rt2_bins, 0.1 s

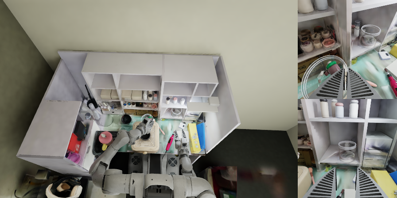R 438 -191 175, 93 3 -37, 4 -100 1, 47. L 517 36 175, 65 -39 -65, -52 -86 0, 5. Camera -87 41 1482, 54 2 -84, 3 -100 0

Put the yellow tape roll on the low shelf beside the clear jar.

0 143 146 112 132 134 132 154 128 128 128 128 128 128 255
